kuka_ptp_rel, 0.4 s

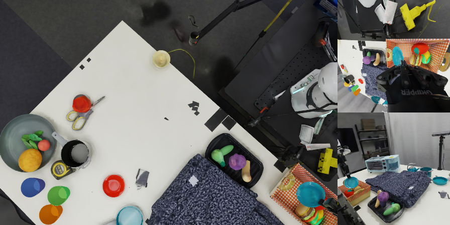R joints 31 -4 13 -145 -18 126 56, 317 235 196, 2 -34 -94, -1 94 -34, 4. Camera 551 -309 1215, -10 -9 -99, -67 74 0

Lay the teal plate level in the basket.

PTP_REL {A1 0.05, A2 -0.10, A3 0.00, A4 0.02, A5 0.04, A6 -0.06, A7 -0.01}
GRIP(0.0)
